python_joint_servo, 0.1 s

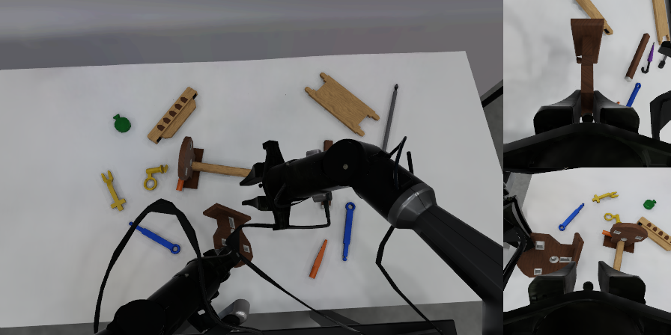R joints 24 111 -75 45 47 85, 316 19 206, 3 62 -79, 99 9 10, 27. L joints -55 85 -29 67 9 33, 211 70 160, 46 -39 -80, 33 -76 56, 13. Camera 177 18 774, 31 -1 -95, -3 -100 0
right.servo_j([0.426, 1.942, -1.313, 0.791, 0.819, 1.479])
right.gripper.move(0.027)
left.servo_j([-0.966, 1.484, -0.500, 1.176, 0.157, 0.581])
left.gripper.move(0.013)

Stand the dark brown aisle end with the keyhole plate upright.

right.servo_j([0.442, 1.836, -1.189, 0.519, 0.601, 1.385])
right.gripper.move(0.028)
left.servo_j([-0.838, 1.502, -0.483, 1.085, -0.077, 0.422])
left.gripper.move(0.000)
